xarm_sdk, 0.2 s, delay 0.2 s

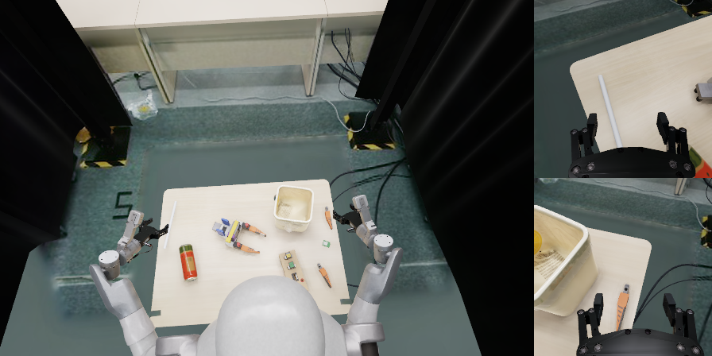R 467 -323 177, 79 25 -56, 28 -96 -3, 69. L 463 426 159, 74 -34 -59, -40 -91 2, 69. Camera 48 -8 1299, 46 -1 -89, -6 -100 -2
right.set_servo_cartesian([466.8, -322.6, 176.7, -177.4, -55.6, 14.4])
right.set_gripper_position(850)
left.set_servo_cartesian([462.9, 426.4, 159.0, 178.0, -54.1, -22.2])
left.set_gripper_position(850)

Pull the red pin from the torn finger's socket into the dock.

left.set_servo_cartesian([464.2, 416.1, 157.8, 182.7, -50.2, -33.1])
